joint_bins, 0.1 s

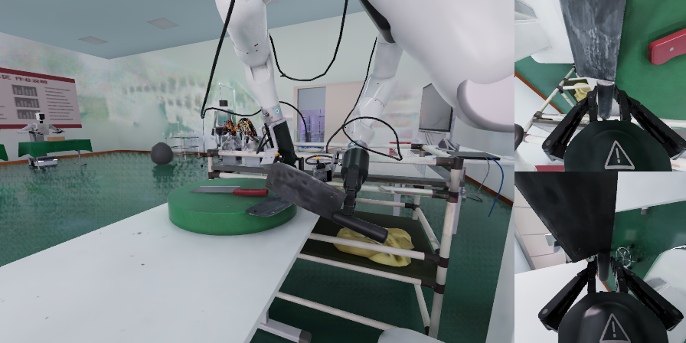R joints 47 -65 -90 62 -31 -30 34, 37 161 95, -15 87 -47, 9 -46 -88, 31. L joints -91 80 94 -69 100 58 124, 270 -33 89, -14 -31 -94, 99 -2 -14, 38. Camera -98 709 306, 57 -80 -19, -82 -58 -2

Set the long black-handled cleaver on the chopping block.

128 125 128 127 128 128 128 0 128 128 128 127 128 128 128 0
